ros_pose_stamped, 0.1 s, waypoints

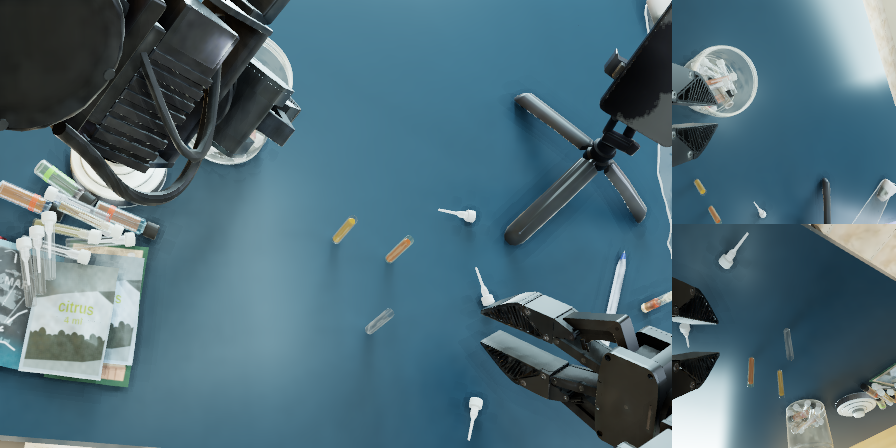R 364 -145 57, 55 47 -70, 65 29 70, 26. L 493 93 137, 49 -41 -77, -60 -80 5, 16. Camera 116 226 703, 43 -29 -86, 1 -94 33
right_pose: {position: {x: 0.3635, y: -0.1453, z: 0.0575}, orientation: {x: 0.467, y: 0.793, z: 0.369, w: 0.126}}
right_gripper: {position: 0.0260}
left_pose: {position: {x: 0.4934, y: 0.0926, z: 0.1372}, orientation: {x: 0.895, y: -0.288, z: 0.314, w: 0.130}}
left_gripper: {position: 0.0157}

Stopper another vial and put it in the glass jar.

right_pose: {position: {x: 0.3806, y: -0.1491, z: 0.0569}, orientation: {x: 0.232, y: 0.920, z: 0.235, w: 0.209}}
right_gripper: {position: 0.0245}
left_pose: {position: {x: 0.4423, y: 0.1021, z: 0.1214}, orientation: {x: 0.832, y: -0.366, z: 0.371, w: 0.191}}
left_gripper: {position: 0.0154}
